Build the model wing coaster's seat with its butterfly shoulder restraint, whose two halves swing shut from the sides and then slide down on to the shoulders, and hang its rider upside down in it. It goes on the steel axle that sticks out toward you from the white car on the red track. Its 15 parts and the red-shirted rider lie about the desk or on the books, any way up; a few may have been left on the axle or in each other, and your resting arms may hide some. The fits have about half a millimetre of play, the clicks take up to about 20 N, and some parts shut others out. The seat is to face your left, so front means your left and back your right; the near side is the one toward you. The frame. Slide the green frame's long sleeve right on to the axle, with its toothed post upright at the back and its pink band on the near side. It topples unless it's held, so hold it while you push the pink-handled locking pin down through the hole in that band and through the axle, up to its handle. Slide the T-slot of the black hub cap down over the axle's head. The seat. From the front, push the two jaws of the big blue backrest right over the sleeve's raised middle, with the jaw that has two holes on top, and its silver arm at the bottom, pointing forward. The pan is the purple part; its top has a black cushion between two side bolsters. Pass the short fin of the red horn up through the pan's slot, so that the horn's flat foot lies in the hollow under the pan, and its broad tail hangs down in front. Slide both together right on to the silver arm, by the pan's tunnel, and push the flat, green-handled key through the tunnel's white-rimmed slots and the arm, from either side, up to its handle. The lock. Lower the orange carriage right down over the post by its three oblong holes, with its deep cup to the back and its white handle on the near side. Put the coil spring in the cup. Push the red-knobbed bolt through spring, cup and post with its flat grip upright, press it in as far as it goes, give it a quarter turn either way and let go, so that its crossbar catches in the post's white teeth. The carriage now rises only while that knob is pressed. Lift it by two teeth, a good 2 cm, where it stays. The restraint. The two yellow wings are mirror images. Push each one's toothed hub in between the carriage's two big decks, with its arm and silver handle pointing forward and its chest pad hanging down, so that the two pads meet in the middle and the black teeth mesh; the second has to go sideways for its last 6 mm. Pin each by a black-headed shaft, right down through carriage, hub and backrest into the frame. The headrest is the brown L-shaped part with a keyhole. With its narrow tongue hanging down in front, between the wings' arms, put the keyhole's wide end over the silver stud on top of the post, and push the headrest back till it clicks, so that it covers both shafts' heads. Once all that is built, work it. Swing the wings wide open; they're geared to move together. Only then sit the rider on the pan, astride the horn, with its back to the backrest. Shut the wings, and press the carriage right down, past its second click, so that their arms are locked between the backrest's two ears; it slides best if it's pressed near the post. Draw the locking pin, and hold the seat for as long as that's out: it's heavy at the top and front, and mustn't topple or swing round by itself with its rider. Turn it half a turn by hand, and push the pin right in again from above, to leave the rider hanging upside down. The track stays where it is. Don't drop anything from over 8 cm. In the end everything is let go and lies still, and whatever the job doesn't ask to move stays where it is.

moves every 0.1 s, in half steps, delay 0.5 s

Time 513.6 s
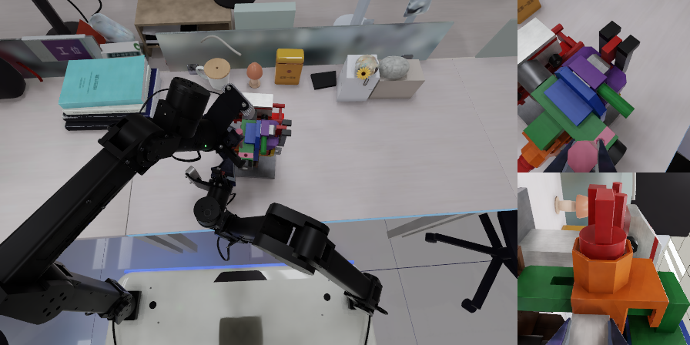C567 R485674330523500597499400500025 L495635321556570544562500421015

L500504504
L502504504504496498490
L500502504
L500496504
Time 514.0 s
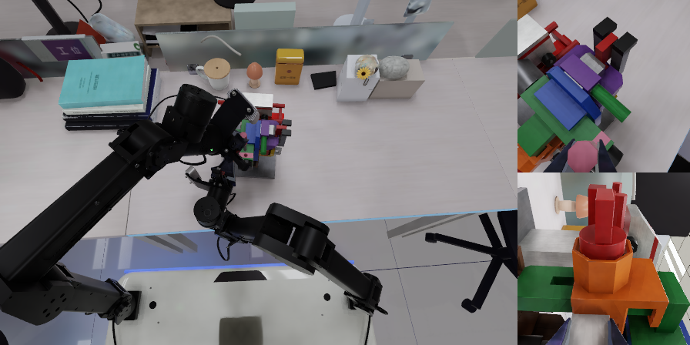C567 R485674330523500597499400500025 L496638321556570544562499421015

L498490504
L498490504
L496490504
L496492504
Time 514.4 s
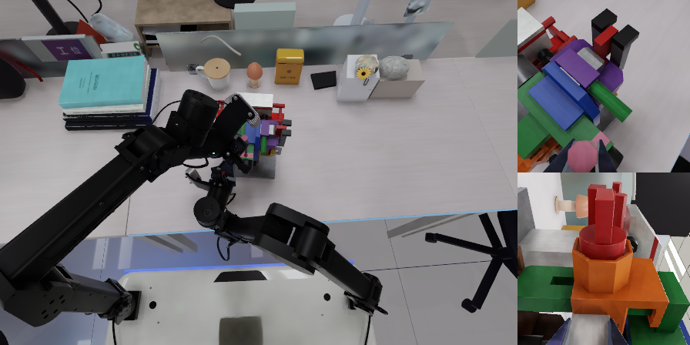C567 R485674330523500597499400500025 L497641321556570544562499421015

L498494502
hold
hold
hold
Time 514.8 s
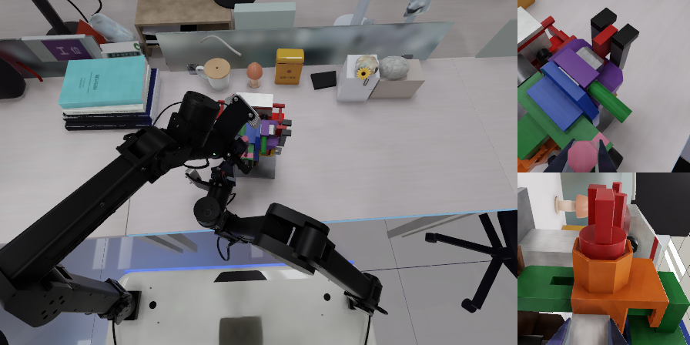C567 R485674330524500597499400500025 L497641321556570544562500422015

L502498500496500502490
L502498498494500504490
L502502498494500504490
L500508498496500504490
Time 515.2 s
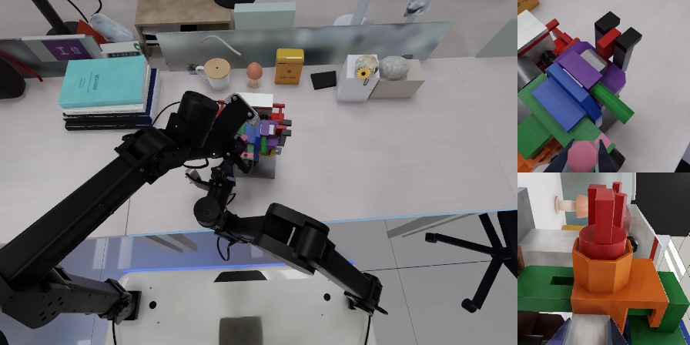C567 R485674330524500597499400500025 L497640321556569546563500422015

L500506498
hold
L500508500
L500510500
L500512500
